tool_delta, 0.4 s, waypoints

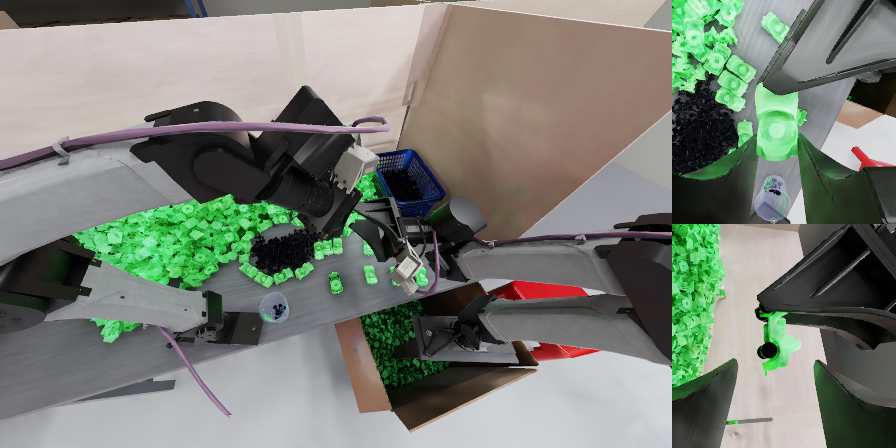R 31 312 256, -99 -13 -10, 14 -98 -11, 60. L -8 308 231, 49 78 39, 63 -1 -77, 31. Camera 569, -1 79 61, 100 2 0

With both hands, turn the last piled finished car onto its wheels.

R487538470497485518501 L496505496498501505469
